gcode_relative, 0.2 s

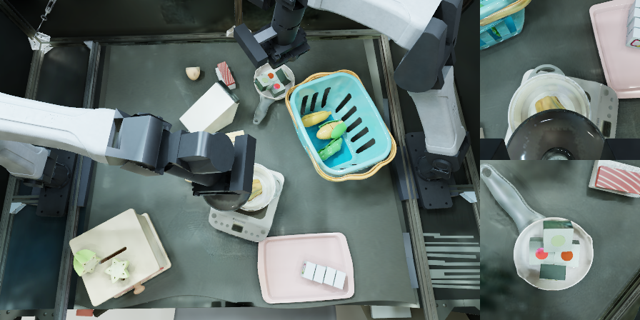R 283 -124 137, 3 7 -100, 85 52 6, 46. L -51 41 150, -6 -57 -82, -99 11 0, 22. Camera -184 0 768, 28 1 -96, -2 -100 -1

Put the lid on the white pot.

T1 G91 G1 X0.0 Y0.0 Z0.0 A0.0 B0.0 C0.0 S47.0
T2 G91 G1 X6.5 Y-1.9 Z-1.7 A0.0 B0.0 C0.6 S12.4
